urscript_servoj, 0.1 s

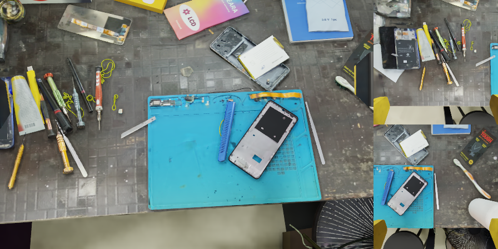R joints -12 78 97 -83 -5 -11, 280 -273 309, 45 0 -89, 1 -100 1, 94. L joints 14 77 98 -82 5 11, 279 281 322, 49 2 -87, 2 -100 -1, 94. Camera 99 15 699, 33 -2 -94, -7 -100 0
servoj([-0.2049, 1.3674, 1.6974, -1.4417, -0.0949, -0.1974]) # right
rq_move(0) # right
servoj([0.2367, 1.3466, 1.7173, -1.4344, 0.0939, 0.1989]) # left
rq_move(0) # left

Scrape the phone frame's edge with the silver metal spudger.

servoj([-0.2006, 1.3721, 1.6797, -1.4323, -0.0903, -0.1948]) # right
rq_move(22) # right
servoj([0.1992, 1.3239, 1.6736, -1.4061, 0.0821, 0.1770]) # left
